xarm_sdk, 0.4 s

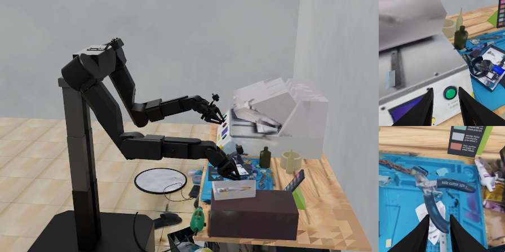R 653 -243 69, 69 3 -72, 6 -100 2, 27. L 565 190 163, 81 -31 -49, -35 -94 0, 33. Camera 625 -1760 846, -11 93 -34, 99 11 0
right.set_servo_cartesian([653.0, -243.3, 69.2, 178.6, -44.0, 4.4])
right.set_gripper_position(230)
left.set_servo_cartesian([564.6, 189.9, 162.5, 180.0, -60.6, -20.7])
left.set_gripper_position(283)

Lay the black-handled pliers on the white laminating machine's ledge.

right.set_servo_cartesian([617.3, -192.9, 103.2, 178.7, -45.9, 26.1])
right.set_gripper_position(0)
left.set_servo_cartesian([542.9, 97.5, 150.7, 179.7, -60.0, -40.0])
left.set_gripper_position(286)
